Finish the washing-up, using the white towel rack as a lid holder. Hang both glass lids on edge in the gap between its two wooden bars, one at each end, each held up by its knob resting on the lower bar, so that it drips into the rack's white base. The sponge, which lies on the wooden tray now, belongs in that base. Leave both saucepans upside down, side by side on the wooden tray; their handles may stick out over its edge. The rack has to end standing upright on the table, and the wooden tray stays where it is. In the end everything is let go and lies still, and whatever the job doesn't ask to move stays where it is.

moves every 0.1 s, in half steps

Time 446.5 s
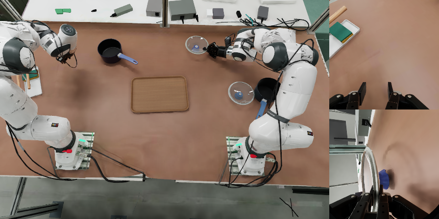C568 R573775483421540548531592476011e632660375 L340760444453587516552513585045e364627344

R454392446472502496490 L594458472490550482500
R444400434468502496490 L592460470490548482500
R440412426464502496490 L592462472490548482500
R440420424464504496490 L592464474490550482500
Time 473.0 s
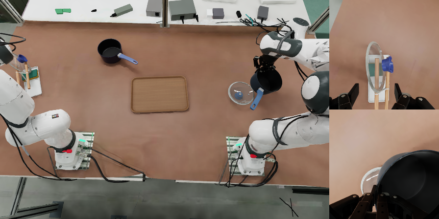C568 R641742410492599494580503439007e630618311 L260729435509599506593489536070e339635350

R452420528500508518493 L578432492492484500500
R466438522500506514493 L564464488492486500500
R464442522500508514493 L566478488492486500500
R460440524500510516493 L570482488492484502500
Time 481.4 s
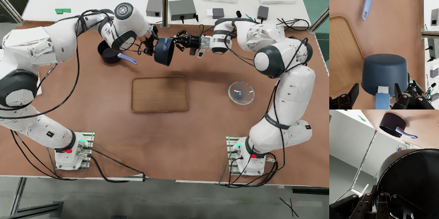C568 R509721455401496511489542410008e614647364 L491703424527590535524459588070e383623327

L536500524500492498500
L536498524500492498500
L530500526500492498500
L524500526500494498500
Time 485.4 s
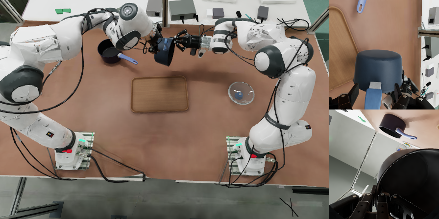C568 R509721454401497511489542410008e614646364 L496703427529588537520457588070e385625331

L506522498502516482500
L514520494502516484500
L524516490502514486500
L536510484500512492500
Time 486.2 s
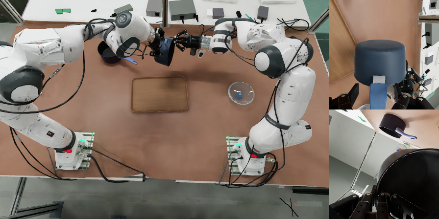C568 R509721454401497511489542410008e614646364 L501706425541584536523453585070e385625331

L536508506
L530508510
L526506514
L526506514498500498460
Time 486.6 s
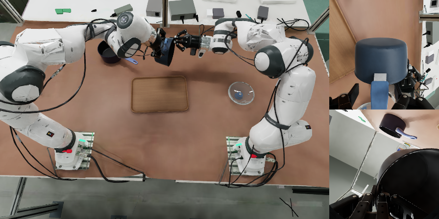C568 R509721454401497511489542410008e614646364 L503707424542584535524453585070e386625332

L524506512498500498460
L518504508500500500460
L510502506500500500460
L502498502500500500465
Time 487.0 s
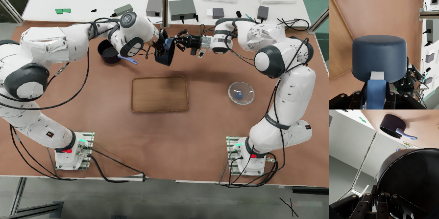C568 R510721455401497511488542410008e614646364 L506708426542584535524453585036e387626334

R494498498 L498498498500500500465
R492498496 L496496498500500500465
R492498496 L496496498
R492498496 L496496498
R492498496 L496496498
R492498496 L496496498
R492498496500498500517 L496496498
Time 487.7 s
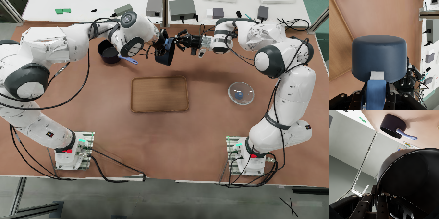C568 R510721455401497512488542410008e614646364 L506708426542584535524453585036e388627334

R492498496500498500517 L496496498
R494498496500498500517 L496498498
R500510500500500498508 L498494498
R516524508498502494500 L500490500
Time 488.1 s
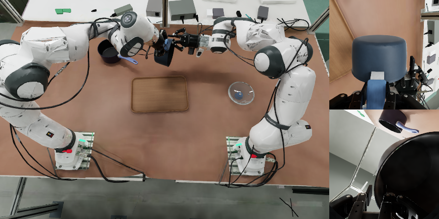C568 R506717453401494509489543410025e613646363 L506709426541585534524454585036e388627335

R524530514498504494500 L502490498
R522528512498504494500 L502490498
R516524508 L502490500
R508516502 L500490500
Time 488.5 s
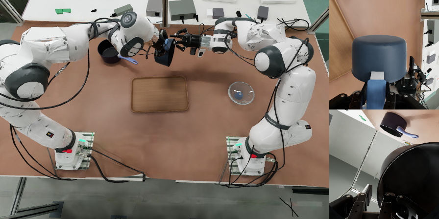C568 R509720455401497511488542410025e614646363 L506708426542584534524454585036e388627334

R502510498 L500492500
R498506498 L498494498
R522504494500498500516 L484496502
R546504492500498500516 L472500506
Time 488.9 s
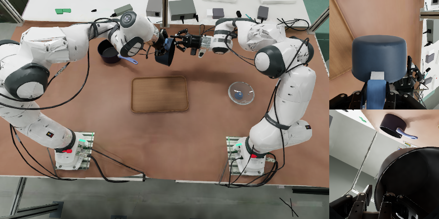C568 R510721455401497512488541410031e614646363 L506707426543584534523453585036e387626334

R576504490500498500515 L462504510
R596500484 L454506514
R592494478 L456508512
R594488468506496500505 L460510512
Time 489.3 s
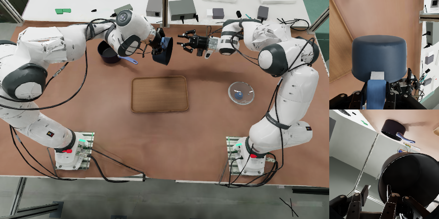C568 R521723456401497513487540409040e618646364 L502708428543584534523453586036e386626333

R592484460508494498505 L464510512502504504490
R580482456510494496505 L468510512502504504490
R582482448516494494500 L484514516504508508490
R584484440520492494500 L500516518504510510490
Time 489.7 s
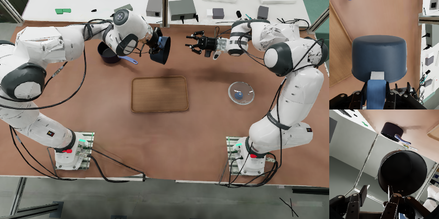C568 R535724453401498512488542410045e623643362 L499709430542584534525453585036e385625333

R590486434524492492500 L512520520506512512490
R570484444520494494500 L514520520504510512490
R570484444520494494500 L528526526504514514490
R572484440522492494500 L542532532506516516490
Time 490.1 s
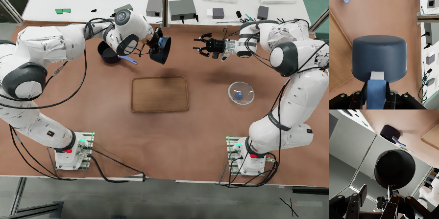C568 R546724448400500510491549413045e627639359 L499710430540585535530452582036e386626334

R580486434524492492500 L552536538506520518490
R566484446520494494500 L546532536506516516490
R570484444520494494500 L544534536506516516490
R572484440522492494500 L540534534506518518490
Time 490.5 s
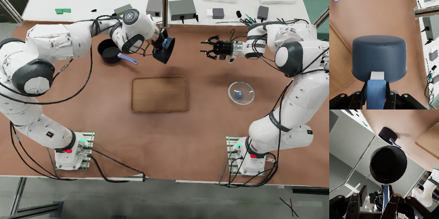C568 R555725444400502509494554416045e629637356 L504712432538586534538452579036e389629339

R582486436526492492500 L538534534508520522490
R566484446522494494500 L530528530506516518490
R568484446520494494500 L526528526508518518490
R570484442522492494500 L522530524508518520490
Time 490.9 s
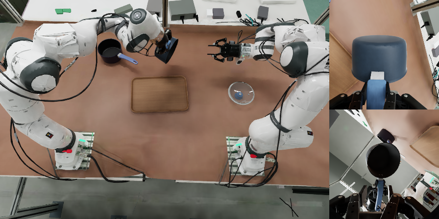C568 R567726438400506507498562421045e633634353 L508715433535588533548453574036e393632343

R580486436524490492500 L518532520510520522490
R564484446520492494500 L514528520508516518490
R568482446520494496500 L510528516508516518490
R570484442522494494500 L504528512508518520490
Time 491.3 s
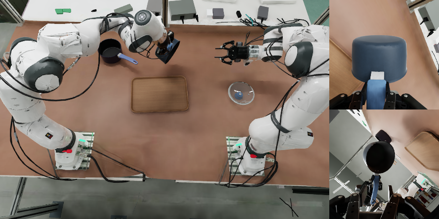C568 R578726433400509505502567426045e635633350 L510718433531589534557454568036e395633344

R578486436524492494500 L500530510510520524490
R562484446520494496500 L502526512508516520490
R566482446522494496500 L498526506508516520490
R568484444522492494500 L492526502508518520490
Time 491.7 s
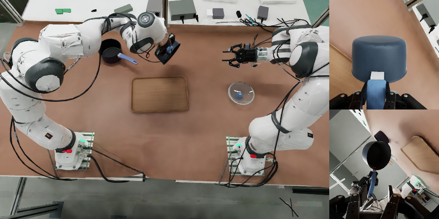C568 R588727427401511504506573432045e638631347 L509719431528590534565457562036e395633344

R576486438524492492500 L484528498510520522490
R560482448520494494500 L486526502508516518490
R564482448522494496500 L476526492510516520490
R566482444522492494500 L466526484510518522490
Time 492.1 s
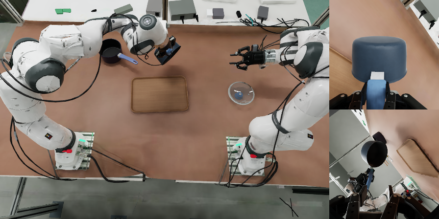C568 R597727423401514503509577437045e640630345 L509721430525590534571458556036e396633343

R576486438524490494500 L458526474512520524490
R560484448520492496500 L458518478510516522490
R564484448520494496500 L448512470510516522490
R566484446522492494500 L440508466512518522490
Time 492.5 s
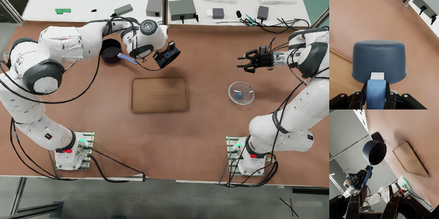C568 R609728417402518502513582444045e643629343 L506724425522591535579463548036e395632341

R574486440524492494500 L432508458512520524490
R558482450520492496500 L440506466510514522490
R562486452522492496500 L438506462512516522490
R566492450522492494500 L436508460512518522490
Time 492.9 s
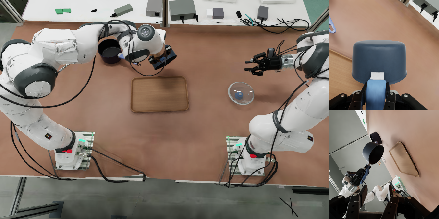C568 R619729411402520502517585451045e646629341 L500725420518591537585467541036e392629337

R574496446526490492500 L432510454512520524490
R560492456520492494500 L442508462510516520490
R562498458522492494500 L440508462512518520490
R564508456524490494500 L438508462514520522490
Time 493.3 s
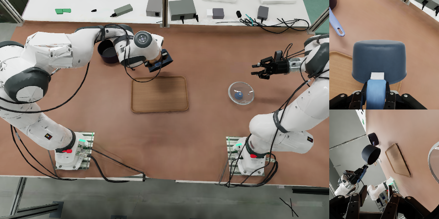C568 R629731406403524503521588458045e648629339 L493727414514592538590472533036e389626332

R572518452528488492500 L434510456514522522490
R556512462522490496500 L446506466512516518490
R556526466522490496500 L448506464512518518490
R558542466522488496500 L448506466514520520490
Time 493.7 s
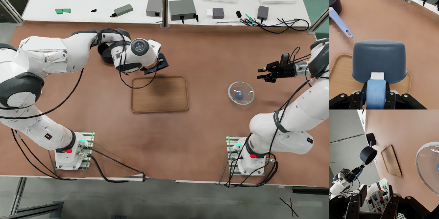C568 R637733402404528503525591466045e650629338 L488729409511591539594478527036e386624327

R564558464526486494500 L444510462514522522490
R552550474520488496500 L454508470512518518490
R550562476520490494500 L452510468514518518490
R548570478522490492500 L450512468514520518490
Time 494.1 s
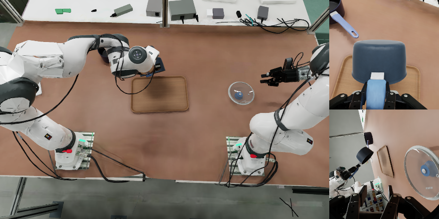C568 R645742397405531504529593477045e654632341 L482732402507591542597485518036e383622323

R550580474524488490500 L448516466516522520490
R538562478518490494500 L458510474512518516490
R534564480518490496500 L462512476512518516490
R530564484518490496500 L466510482512518516490
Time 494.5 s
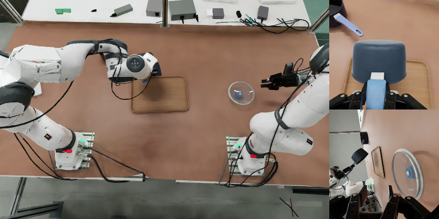C568 R650750395406534504533593484045e657635344 L477735398504590543599490511036e382622320

R528564484518488494500 L470512486514518514490
R526558486516490494500 L472510486512516514490
R522548486514490496500 L476506490512514512490
R518538488512490498500 L480504492512512510490
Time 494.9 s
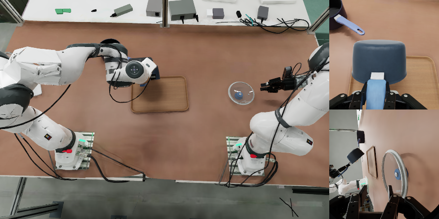C568 R653760394407536505536593491045e660639348 L474739395502589545600495505036e381621319

R516532490510492498500 L482500496512510508490
R514526490510492498500 L484498498510510508490
R512524490510492498500 L486498500510508506490
R510522490510492498500 L486496500510508506490
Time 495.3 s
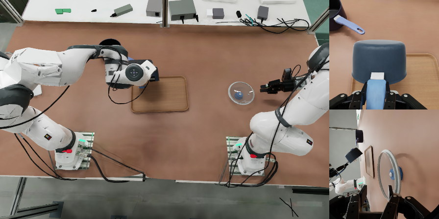C568 R654763393407537505537593493045e662641349 L473740394502589546600497502036e381621318

R510522492508492498500 L488498500510508506490
R510522492508492498500 L488498500510506506490
R508516492508492500500 L490494502510506506490
R506512492506492500500 L492492502510504504490
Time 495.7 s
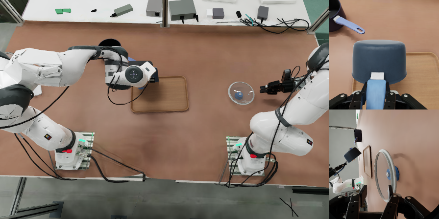C568 R655766393408538505538592495045e662642350 L472741393501589546600499500036e381621318

R506506494506494500500 L492490504510504504490
R506504494506494500500 L492490504508502504490
R504504494506494500500 L492490504508502504490
R504502494506494500500 L492490504508500502490
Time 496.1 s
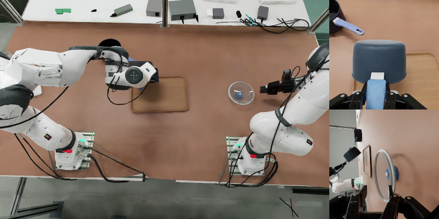C568 R655766393408538505538592496045e663642351 L473741393501588547600499498036e381621318

R504502494504494500500 L492492504506500502490
R502502496 L492494502
L492496504
L494498504
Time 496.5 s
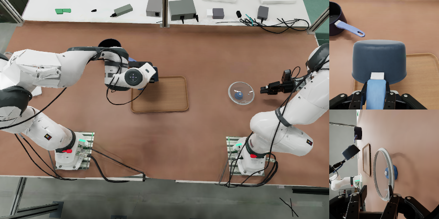C568 R655766392408538503538592499045e663643351 L472740393501587550600500498036e381621317

L496500504
hold
hold
hold
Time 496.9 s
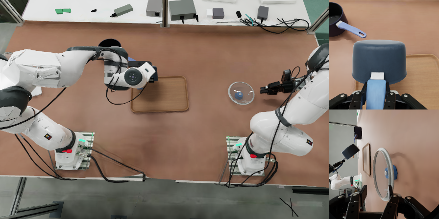C568 R655767392408538503538592499045e663643351 L471740394501587550600500498036e381621317

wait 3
R494508500 L502524496
R488522502 L502548494
R482534502 L502562490500498500490
R478546504 L508572486
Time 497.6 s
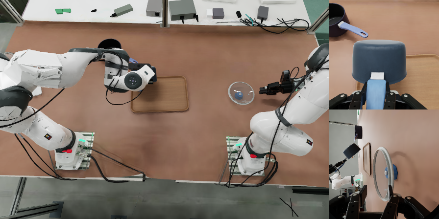C568 R654768392407537502537593499045e664644352 L469743393499585552600502499036e381621318

R476554508 L514566484494500500490
R474558510 L518556484492502498490
R470550514 L518544482494502498490
R468544518502506498500 L520536482494502496490
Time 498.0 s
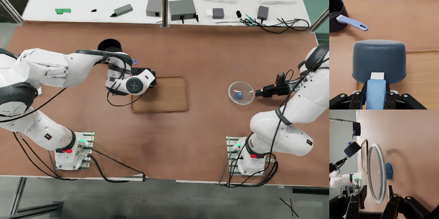C568 R650775390407537500537593499045e665647354 L469749391498586552600503499036e384622321

R466534520502508498500 L518536474
R464528520502508496500 L516540466
R466522518502508496500 L514554452
R466520516502508496500 L514568438
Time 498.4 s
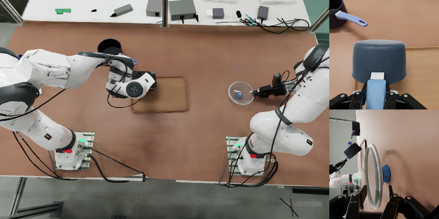C568 R647777391407536499536593499045e664649356 L469752388499585552600502499036e385623322

R468518514502508496500 L514580432
R470518514502510496500 L514592426492500498490
R476516512502510496500 L512606426490500500490
R482512512502510496500 L512612430488500500490
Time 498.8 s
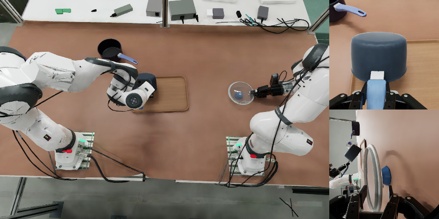C568 R644779392407536499536593499045e664649357 L470759380500584554600500499036e387624323

R486510512502508496500 L510614440488500502490
R488510512502508496500 L508608450488500502490
R488510512502508496500 L506598460488500502490
R488510512502508496500 L508576472490498502490
